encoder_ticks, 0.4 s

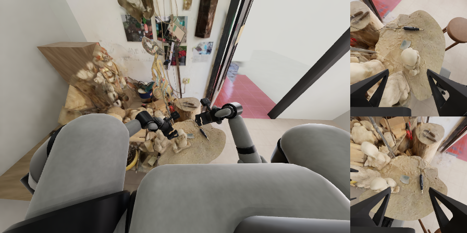R joints 5 19 -7 -140 38 90 19, 486 -120 248, 55 21 -81, 34 -94 0, 89. L joints -11 55 -34 -133 25 53 -25, 436 65 195, 25 -55 -80, -88 -48 5, 89. Torso joints 630. Base. Camera 63 60 709, 70 -1 -72, -1 -100 0
2111,2264,1967,450,2480,3067,2268,89,1921,2672,1665,530,2328,2649,1768,89,630,0,0,2048

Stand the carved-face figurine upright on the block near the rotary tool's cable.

2111,2264,1967,450,2480,3067,2268,89,1898,2661,1634,543,2330,2643,1778,89,630,0,0,2048
